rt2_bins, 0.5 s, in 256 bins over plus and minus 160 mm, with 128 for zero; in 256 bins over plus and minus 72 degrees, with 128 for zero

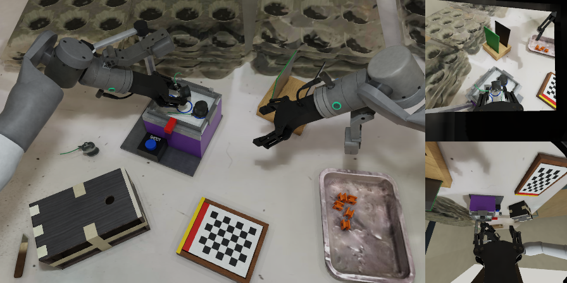R 472 -90 220, 18 65 -74, -96 26 -1, 71. L 598 88 172, 25 -71 -66, -94 -33 0, 40. Camera 125 21 752, 51 -1 -86, -3 -100 0

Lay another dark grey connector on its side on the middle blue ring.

0 128 128 128 128 128 128 1 130 127 100 128 128 128 185
